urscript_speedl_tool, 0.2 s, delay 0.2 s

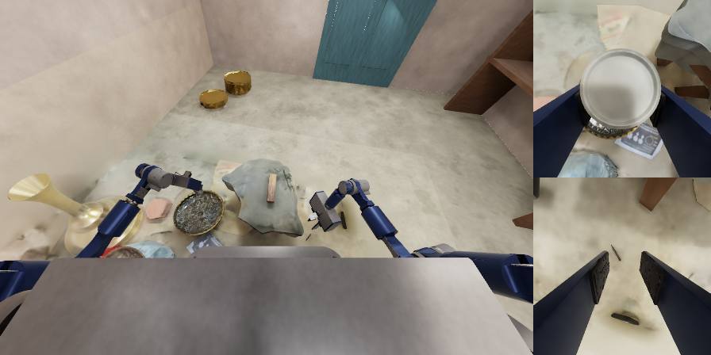R 234 823 321, -17 98 -6, -29 1 96, 37. L -342 712 467, 15 90 41, 97 -4 -25, 44. Base. Camera 973, 1 81 59, 100 -1 0

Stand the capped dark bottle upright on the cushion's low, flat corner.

speedl(in_tool([-0.015, -0.008, 0.053, 0.02, -0.05, -0.19]), a=5) # right
rq_move(148) # right
speedl(in_tool([0.046, 0.039, 0.008, -0.01, 0.00, 0.01]), a=5) # left
rq_move(255) # left
set_base([0.000, 0.000, 0.00])
